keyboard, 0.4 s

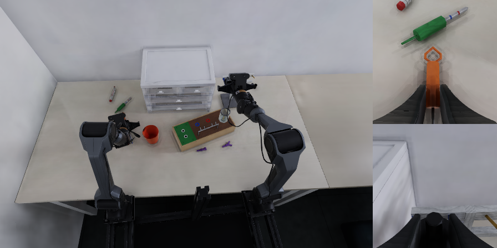R 221 763 684, -11 32 94, 99 2 11, 27. L -320 972 568, -22 60 77, 96 0 27, 14. Camera 990, 1 87 50, 100 -1 0

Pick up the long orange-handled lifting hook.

R> r6 s9 L> r11 x6
